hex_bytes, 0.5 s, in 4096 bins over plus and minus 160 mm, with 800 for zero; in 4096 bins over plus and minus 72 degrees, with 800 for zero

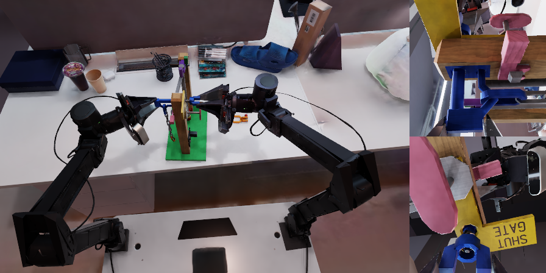R -21 544 453, -100 0 4, -4 -24 -97, 37. L -160 553 454, 88 -2 47, 3 100 0, 28. Camera 863, -2 85 52, 100 2 0

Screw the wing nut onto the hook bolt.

7FC7FD8117F97F59B3A3B800800800800800800FFF
